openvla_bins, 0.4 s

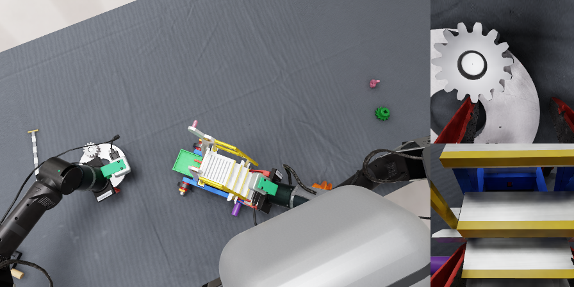R 84 113 872, -78 -17 61, 37 -90 22, 72. L -291 104 910, 17 15 97, 46 86 -22, 56. Camera 923, 0 -23 -97

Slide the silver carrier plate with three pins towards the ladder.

128 128 128 128 128 128 88 128 125 112 128 128 128 157
